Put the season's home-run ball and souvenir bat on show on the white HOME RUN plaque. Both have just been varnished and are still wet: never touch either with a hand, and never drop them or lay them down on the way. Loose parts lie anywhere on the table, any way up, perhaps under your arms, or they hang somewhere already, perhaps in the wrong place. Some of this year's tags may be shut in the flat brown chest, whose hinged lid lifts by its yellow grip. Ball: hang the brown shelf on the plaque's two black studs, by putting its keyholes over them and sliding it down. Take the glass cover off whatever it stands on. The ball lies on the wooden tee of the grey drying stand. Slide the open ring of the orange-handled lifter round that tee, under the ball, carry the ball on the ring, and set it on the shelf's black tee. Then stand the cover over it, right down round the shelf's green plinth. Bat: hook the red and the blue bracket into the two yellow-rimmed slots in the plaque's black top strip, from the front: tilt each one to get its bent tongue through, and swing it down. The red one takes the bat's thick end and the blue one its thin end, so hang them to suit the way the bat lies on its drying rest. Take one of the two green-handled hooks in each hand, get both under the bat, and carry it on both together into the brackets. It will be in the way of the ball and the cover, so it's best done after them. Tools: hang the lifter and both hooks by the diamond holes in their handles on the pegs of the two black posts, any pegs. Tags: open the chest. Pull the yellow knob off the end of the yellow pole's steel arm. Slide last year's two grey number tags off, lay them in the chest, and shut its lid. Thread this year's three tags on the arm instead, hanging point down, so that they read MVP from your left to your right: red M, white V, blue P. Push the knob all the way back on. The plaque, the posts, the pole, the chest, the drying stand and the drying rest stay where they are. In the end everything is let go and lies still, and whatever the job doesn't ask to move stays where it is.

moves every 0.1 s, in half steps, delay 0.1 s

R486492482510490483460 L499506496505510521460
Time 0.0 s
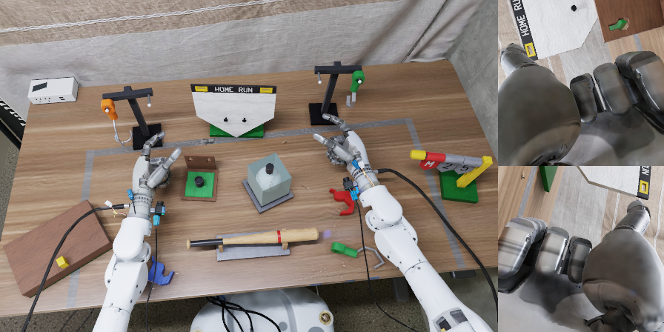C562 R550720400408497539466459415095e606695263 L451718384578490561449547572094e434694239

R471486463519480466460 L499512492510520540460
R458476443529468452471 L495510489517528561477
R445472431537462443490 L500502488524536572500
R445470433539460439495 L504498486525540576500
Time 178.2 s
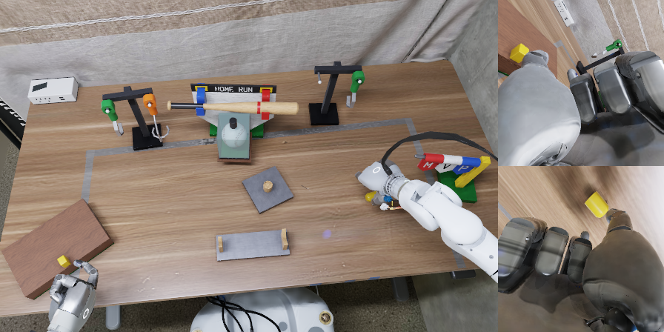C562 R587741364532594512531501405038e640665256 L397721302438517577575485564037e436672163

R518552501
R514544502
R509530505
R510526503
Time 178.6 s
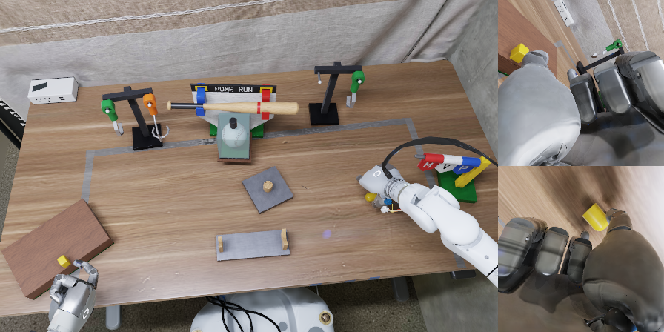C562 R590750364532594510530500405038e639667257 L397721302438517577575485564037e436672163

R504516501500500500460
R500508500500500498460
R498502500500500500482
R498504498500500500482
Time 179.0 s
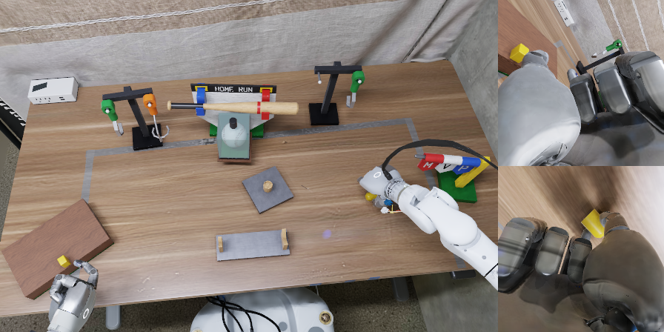C562 R590751365533594510530500405022e638668257 L397721302438517577575485564037e436672163

R500504498500500500482
R500504498
R499502496
R498502498
R500502498
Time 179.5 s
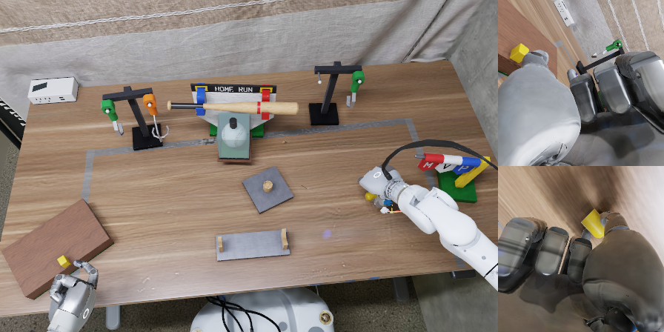C562 R590751365533594511530500405022e638668257 L397721302438517577575485564037e436672163

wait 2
R498472498
R498440498
R503428507508502501490
R506434511514506502490
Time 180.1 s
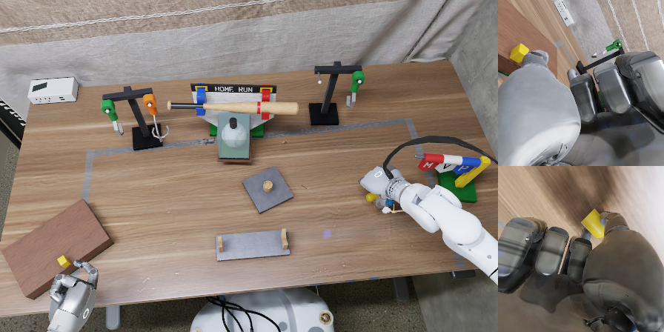C562 R590743364532594511530501405022e640665255 L397721302438517577575485564037e436672163

R511444510527514506490
R512442516539520510490e507516436
R525434526555530510490e491550422
R531426537569540512490
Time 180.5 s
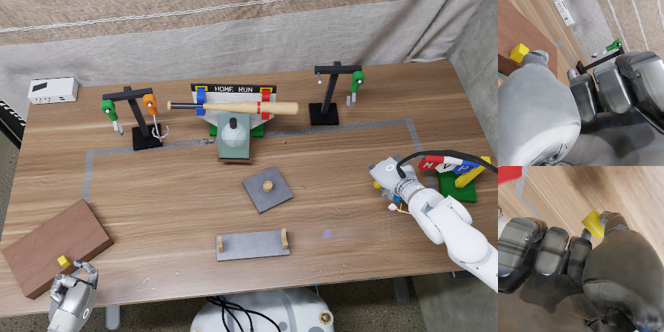C562 R594731369532589533516529406022e640668247 L397721302438517577575485564037e436672163

R535430539571542510490
R533442537568538508490
R536470531544524504490
R542486528524514501490
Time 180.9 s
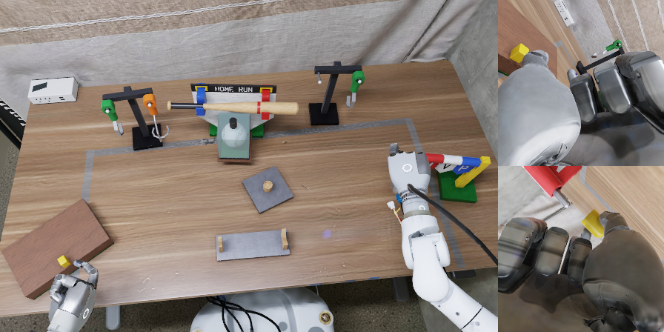C562 R601719376539569561493568427022e632682238 L397721302438517577575485564037e436672163

R534490519510508499490
R517490509
R505490505
R505492505
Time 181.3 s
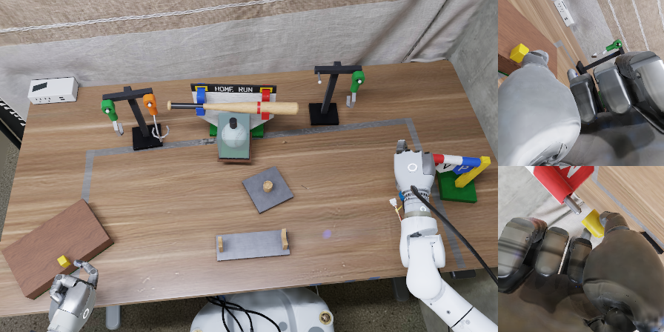C562 R605718378541567562491571430022e629685238 L397721302438517577575485564037e436672163

R505492505
R503492505
R504494503
R504496503
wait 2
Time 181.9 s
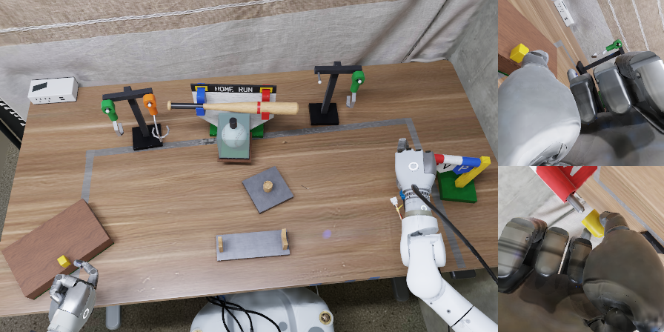C562 R605717379542566562491571430022e629685239 L397721302438517577575485564037e436672163

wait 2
R505500497502500498490
R509498495505500497490
R513502494
R515504494
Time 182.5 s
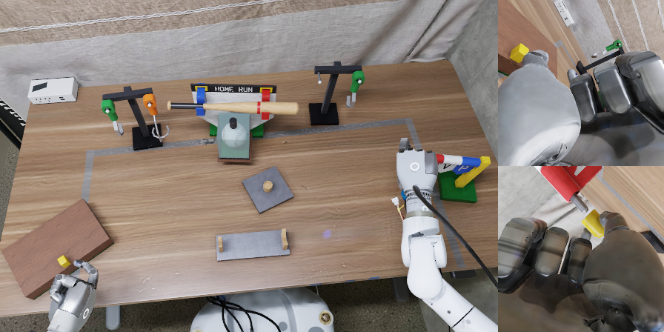C562 R606717379542564564492573432022e630685238 L397721302438517577575485564037e436672163

R517502496
R519502497
R514500498
R512500498
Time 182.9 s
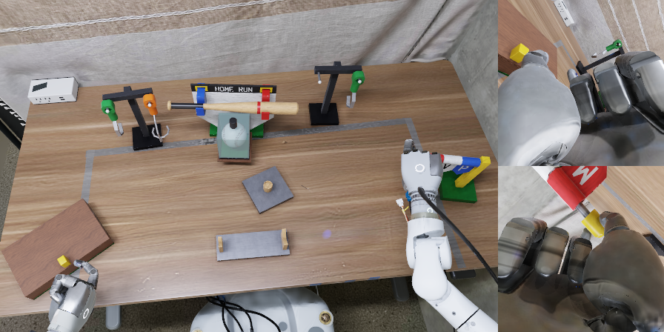C562 R610717378543565563492573432022e631684237 L397721302438517577575485564037e436672163

R512500498
R512500498
R512500498
R512500498
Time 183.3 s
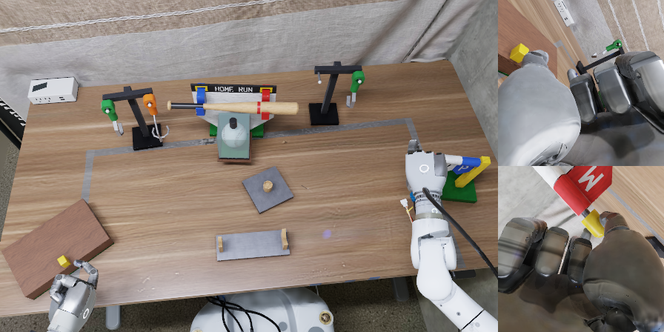C562 R612717378542565563492573432022e632683236 L397721302438517577575485564037e436672163

R508500497
R507502497
R506500499
R504500499
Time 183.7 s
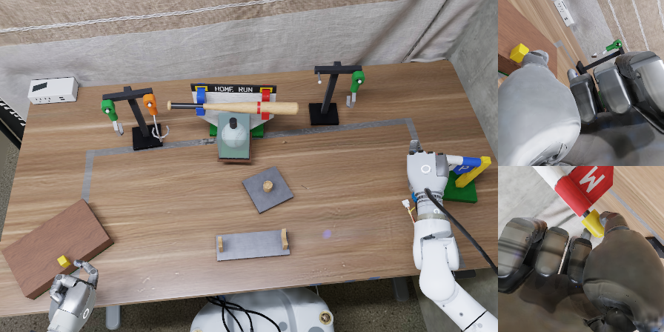C562 R612717378542564564492573432022e632683236 L397721302438517577575485564037e436672163

R504500499
R504500499
R504502499
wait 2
R502500500500500500527
R502500500500500500527
R502500500500500500519
R494502499
R494502499
